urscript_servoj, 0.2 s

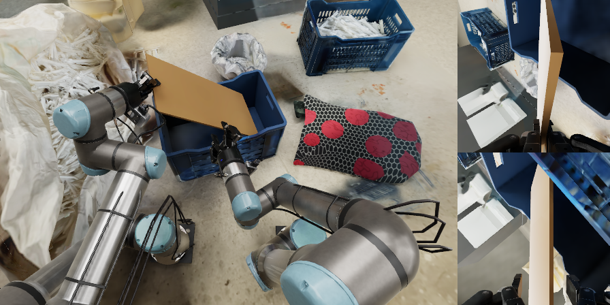R joints 124 -101 154 -222 -106 -45, 320 47 323, 94 30 -19, -34 58 -74, 56. L joints 79 -130 132 -153 -100 -55, 406 246 451, 81 -34 -47, -19 61 -77, 8. Camera -159 -7 1038, 48 2 -88, 2 -100 -2
servoj([2.1622, -1.7572, 2.6934, -3.8757, -1.8502, -0.7902]) # right
rq_move(91) # right
servoj([1.3824, -2.2658, 2.2981, -2.6739, -1.7530, -0.9631]) # left
rq_move(233) # left

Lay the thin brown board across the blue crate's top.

servoj([2.1574, -1.5260, 2.7081, -4.2216, -1.8465, -0.8042]) # right
rq_move(127) # right
rq_move(254) # left
